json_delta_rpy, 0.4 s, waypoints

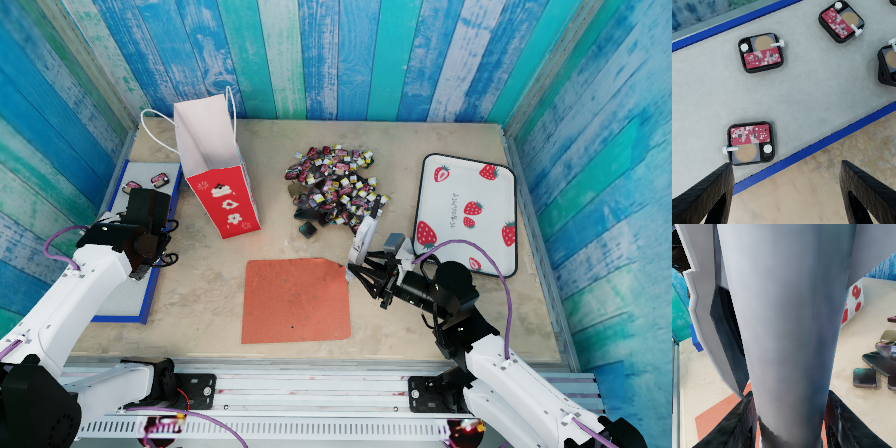R 220 -88 193, 47 87 -10, 85 -48 -23, 32. L 264 377 124, 30 51 -80, 90 -43 6, 57. Camera -45 -38 839, 47 -1 -88, 1 -100 2

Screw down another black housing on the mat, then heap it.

{"right": {"position": {"x": -0.2, "y": 0.4, "z": -0.6}, "rotation": {"roll": 0.3, "pitch": 0.1, "yaw": -0.4}, "grip": 0.00}, "left": {"position": {"x": -9.3, "y": 24.0, "z": -16.6}, "rotation": {"roll": 0.4, "pitch": 3.2, "yaw": 3.7}}}
